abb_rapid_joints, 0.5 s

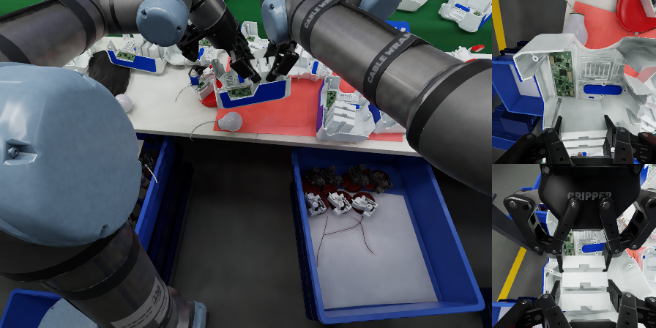R joints -59 -123 -75 -70 121 -72, 610 63 184, -24 45 -86, 96 25 -13, 68. L joints -85 -108 -95 -69 61 -101, 602 95 186, 0 -49 -87, 96 25 -14, 59. Camera 75 -10 755, 43 14 -89, 15 -99 -8
T_ROB_R: MoveAbsJ [-59.2,-123.3,-75.3,-69.5,120.8,-71.7], vmax, fine, tool0;
T_ROB_R: g_MoveTo 67.8;
T_ROB_L: MoveAbsJ [-85.0,-108.4,-95.4,-69.3,60.8,-100.8], vmax, fine, tool0;
T_ROB_L: g_MoveTo 58.8;

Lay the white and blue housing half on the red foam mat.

T_ROB_R: MoveAbsJ [-59.2,-123.4,-75.2,-69.8,120.7,-72.1], vmax, fine, tool0;
T_ROB_R: g_MoveTo 27.1;
T_ROB_L: MoveAbsJ [-85.0,-108.4,-95.3,-69.4,60.8,-100.9], vmax, fine, tool0;
T_ROB_L: g_MoveTo 18.7;
